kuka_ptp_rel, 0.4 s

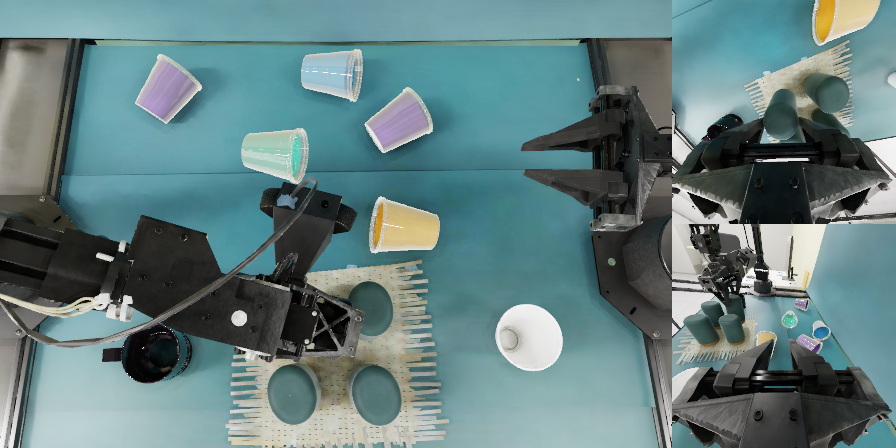R joints -55 -48 78 -80 -48 55, 86 -220 190, 10 97 -22, 99 -8 11, 25. L joints -14 15 1 6 75 -91, -80 53 129, 11 0 -99, -24 -97 -3, 56. Camera -129 4 677, 28 0 -96, 0 -100 0

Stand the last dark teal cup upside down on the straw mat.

R: PTP_REL {A1 0.00, A2 0.06, A3 0.00, A4 0.05, A5 0.00, A6 0.00}
R: GRIP(24.7)
L: PTP_REL {A1 -0.31, A2 1.07, A3 1.51, A4 0.53, A5 -2.36, A6 -0.82}
L: GRIP(52.7)
